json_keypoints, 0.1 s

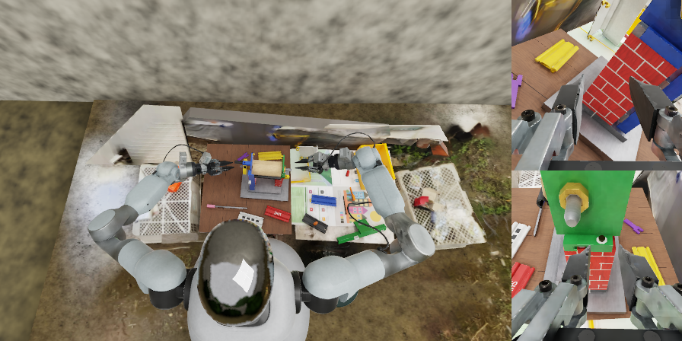R 475 -205 236, 7 86 -50, 100 -7 2, 23. L 499 102 152, 23 -93 -28, -80 -35 49, 37. Camera 63 -34 1337, 33 1 -94, 3 -100 0
{"right": {"points": [466.1, -308.9, 295.2, 453.2, -203.5, 235.3, 496.1, -206.7, 235.9]}, "left": {"points": [471.1, 214.1, 185.9, 476.0, 92.5, 165.9, 521.6, 112.2, 138.2]}}

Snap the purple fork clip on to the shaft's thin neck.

{"right": {"points": [466.0, -308.8, 295.2, 452.9, -203.5, 235.1, 496.4, -206.7, 235.8]}, "left": {"points": [480.6, 209.5, 179.1, 490.4, 93.6, 138.3, 536.4, 118.6, 117.4]}}
